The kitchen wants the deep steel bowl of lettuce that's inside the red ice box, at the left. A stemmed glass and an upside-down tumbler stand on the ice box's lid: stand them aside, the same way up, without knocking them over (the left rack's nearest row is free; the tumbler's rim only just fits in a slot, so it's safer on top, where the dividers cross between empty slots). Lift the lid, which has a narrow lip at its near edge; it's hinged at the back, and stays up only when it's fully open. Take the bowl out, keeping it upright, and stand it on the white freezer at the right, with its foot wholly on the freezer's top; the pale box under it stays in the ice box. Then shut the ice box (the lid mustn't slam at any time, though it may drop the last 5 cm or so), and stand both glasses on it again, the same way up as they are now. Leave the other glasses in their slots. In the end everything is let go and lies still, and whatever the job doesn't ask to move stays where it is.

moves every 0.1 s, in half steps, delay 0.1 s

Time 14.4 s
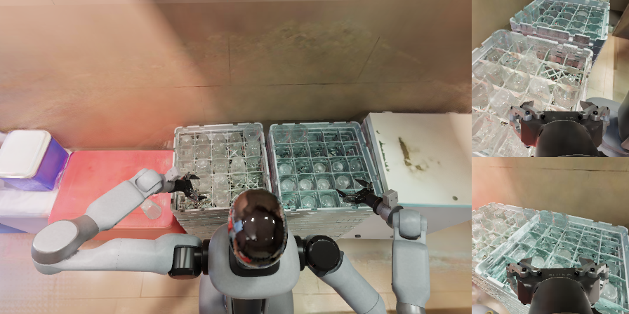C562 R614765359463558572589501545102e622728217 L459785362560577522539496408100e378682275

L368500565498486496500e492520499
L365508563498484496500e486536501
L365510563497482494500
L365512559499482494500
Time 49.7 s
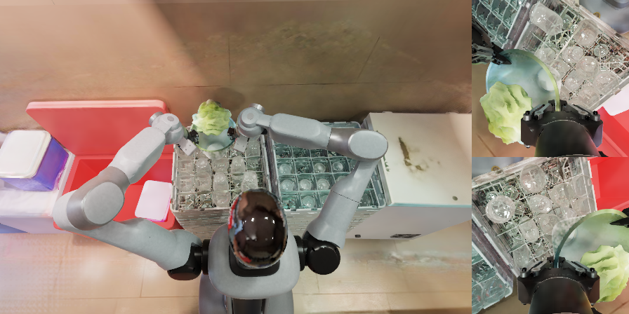C562 R495748401477591534410466529010e596670348 L456746396517592536431538438010e416640291

L502500500500500500525
L502500500500500500525
L500502498500500502520
R496496500 L496506496498500502505
R496494500 L495508494
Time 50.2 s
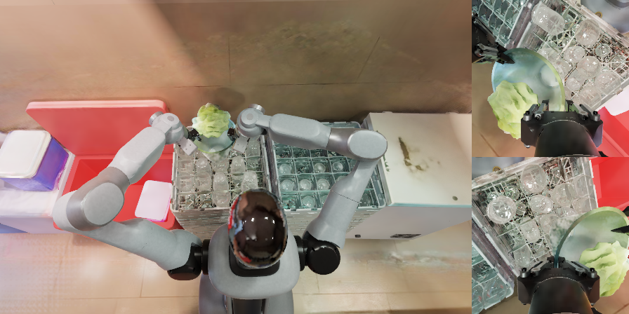C562 R495749401478591534410467529009e596670348 L457745397518591537431539438034e416640290

R496496500 L495508494
R496496500 L495508494
R496496500 L493492489
R496496500 L490476483
R496496502 L482444480
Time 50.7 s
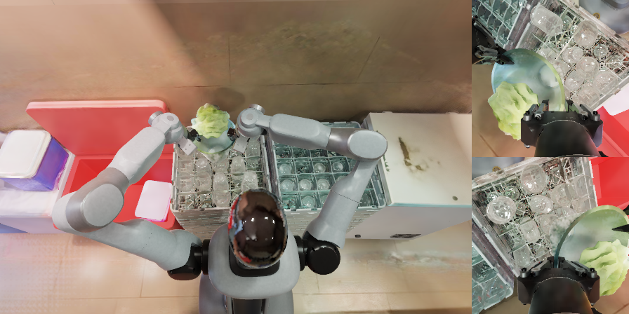C562 R495749401477591534410467529009e596670348 L456743395517592536431537438034e416639289

R498496502 L475422474502498500500
R518494500500504502492 L444440519506486495505e467518469
R538492500500510502492 L417474558507476491505e457528508
R572484501502520502492 L405496579509472489508
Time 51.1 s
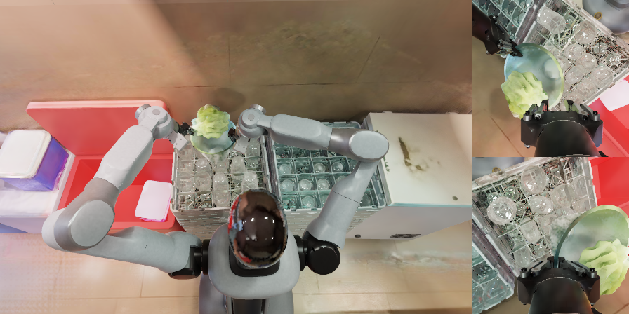C562 R497749401477591534411466530009e599670346 L449730396517590540435541436036e413641282

R596482497502526500492 L406498583511474491506
R618480497502530500492 L403510582509474491507
R624478494502534500492 L403516582509472491505e464536544
R630478494502536502492e573492423 L403528582507472491505e462542548
